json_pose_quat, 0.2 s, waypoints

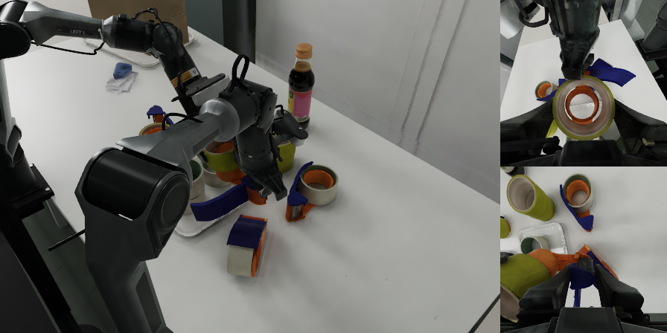R 322 -162 164, 20 11 -97, -18 -97 -15, 40. L 319 -58 194, 6 -67 -74, -97 13 -19, 90. Camera -74 -582 749, 48 54 -69, 75 -66 0
{"right": {"position": [0.322, -0.162, 0.164], "rotation": [0.066, -0.988, 0.099, -0.095], "gripper": 0.040}, "left": {"position": [0.319, -0.058, 0.194], "rotation": [0.202, 0.589, -0.723, 0.297], "gripper": 0.090}}

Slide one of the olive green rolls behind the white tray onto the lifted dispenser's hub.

{"right": {"gripper": 0.000}, "left": {"position": [0.321, -0.063, 0.192], "rotation": [0.201, 0.589, -0.723, 0.300], "gripper": 0.049}}
